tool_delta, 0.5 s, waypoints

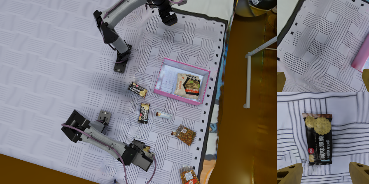R -5 1004 -129, 16 98 -7, -32 -1 -95, 59. L 156 776 554, 50 86 13, 26 0 -96, 94. Camera 1097, 0 98 20, 100 0 0

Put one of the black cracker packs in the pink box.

R494494503502500498501 L500500500
